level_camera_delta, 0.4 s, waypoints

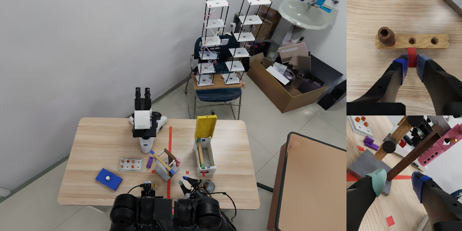R 57 1208 315, -72 1 69, 47 -73 50, 33. L -134 1292 280, -2 75 67, 100 1 2, 10. Camera 1325, 1 85 52, 100 -1 0

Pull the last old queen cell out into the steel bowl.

R500500500500500500501 L541494500500551499490
